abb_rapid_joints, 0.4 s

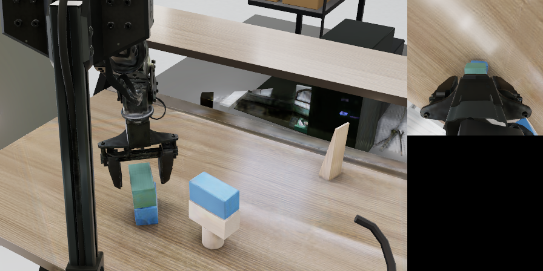R joints 29 8 25 -1 55 -14, 260 142 60, 1 1 -100, 68 -74 0, 51. Camera -229 -254 502, 73 44 -52, 52 -85 0
MoveAbsJ [29.4,7.6,25.1,-0.5,55.4,-14.3], vmax, fine, tool0;
g_MoveTo 51.3;

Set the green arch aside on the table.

MoveAbsJ [29.5,9.0,26.2,-0.9,53.5,-14.1], vmax, fine, tool0;
g_MoveTo 51.8;
